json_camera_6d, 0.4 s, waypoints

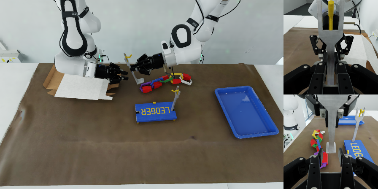R -86 -101 903, 93 13 35, 10 81 -58, 36. L -47 -135 857, -96 24 15, -11 -81 57, 14. Camera 876, 2 -58 -82
{"right": {"position": [-0.086, -0.101, 0.903], "rotation": [0.361, -0.572, -0.736, 0.104, 0.809, -0.578], "gripper": 0.036}, "left": {"position": [-0.047, -0.135, 0.857], "rotation": [-0.258, -0.532, -0.806, -0.111, -0.813, 0.572], "gripper": 0.014}}

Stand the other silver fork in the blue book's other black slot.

{"right": {"position": [-0.054, -0.095, 0.913], "rotation": [0.379, -0.572, -0.728, 0.113, 0.809, -0.577], "gripper": 0.036}, "left": {"position": [-0.047, -0.135, 0.857], "rotation": [-0.258, -0.532, -0.807, -0.111, -0.813, 0.572], "gripper": 0.000}}
